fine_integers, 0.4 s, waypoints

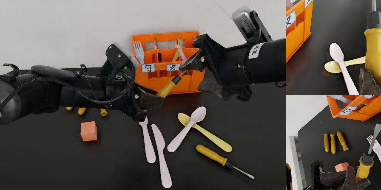R 363 -52 221, 53 55 -65, -24 -64 -73, 52. L 359 25 158, 27 -83 -49, -88 -42 22, 17. Camera 22 38 557, 66 2 -75, -1 -100 -4
36302,-5219,22127,-22673,5721,-5347,5185,35916,2489,15838,19690,-10785,9526,1697

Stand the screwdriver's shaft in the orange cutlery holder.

39295,-2815,18750,-22829,5560,-5487,3383,35815,2392,15837,19651,-10818,9553,0
